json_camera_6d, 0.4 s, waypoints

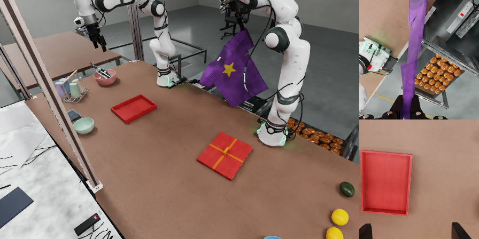R -523 -464 1325, 7 70 71, -77 -42 49, 90. L 389 -568 1233, 43 75 51, 21 -63 75, 11. Camera 972, 0 -76 -64
{"right": {"position": [-0.523, -0.464, 1.325], "rotation": [-0.638, 0.575, -0.512, -0.767, -0.415, 0.489], "gripper": 0.090}, "left": {"position": [0.389, -0.568, 1.233], "rotation": [-0.877, 0.214, 0.430, 0.213, -0.629, 0.747], "gripper": 0.011}}

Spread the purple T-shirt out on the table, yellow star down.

{"right": {"position": [-0.523, -0.464, 1.325], "rotation": [-0.638, 0.575, -0.512, -0.767, -0.415, 0.489], "gripper": 0.090}, "left": {"position": [0.389, -0.566, 1.234], "rotation": [-0.877, 0.215, 0.429, 0.212, -0.628, 0.749], "gripper": 0.000}}
